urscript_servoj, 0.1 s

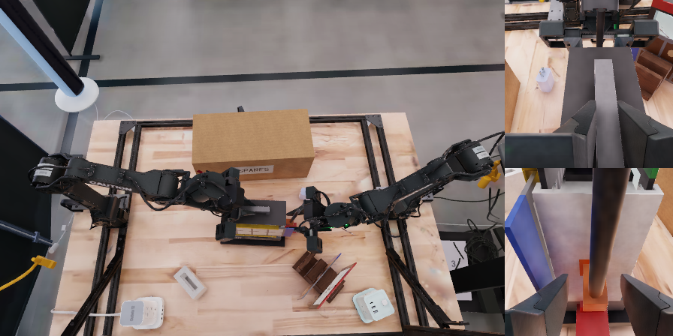R joints 17 74 24 18 20 11, -51 -108 110, 7 87 -49, 100 -8 0, 37. L joints -7 87 64 -12 -2 -1, -42 9 217, -6 -82 -57, -100 7 0, 14. Camera -291 9 1034, 41 -1 -91, -3 -100 -1
servoj([0.2979, 1.2920, 0.4255, 0.3173, 0.3405, 0.1975]) # right
rq_move(136) # right
servoj([-0.1156, 1.5170, 1.1235, -0.2168, -0.0303, -0.0121]) # left
rq_move(211) # left

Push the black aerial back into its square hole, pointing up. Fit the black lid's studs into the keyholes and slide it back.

servoj([0.3129, 1.2235, 0.4258, 0.2464, 0.3506, 0.2058]) # right
rq_move(132) # right
rq_move(255) # left
